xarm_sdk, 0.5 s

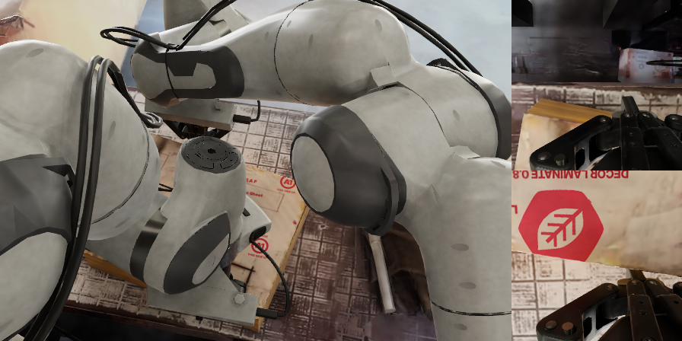R 530 200 35, -19 0 -98, 5 100 -1, 0. L 230 131 43, -18 7 -98, 0 100 7, 0. Camera -107 -12 965, 55 9 -83, 17 -99 0
right.set_servo_cartesian([529.8, 199.9, 34.9, -179.3, -10.7, 177.1])
right.set_gripper_position(0)
left.set_servo_cartesian([230.4, 130.7, 43.5, 175.8, -10.3, -179.2])
left.set_gripper_position(0)

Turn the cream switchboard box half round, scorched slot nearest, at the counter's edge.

right.set_servo_cartesian([499.2, 206.0, 35.2, -178.6, -12.3, 177.5])
left.set_servo_cartesian([213.9, 131.1, 48.3, 174.1, -10.7, -177.9])
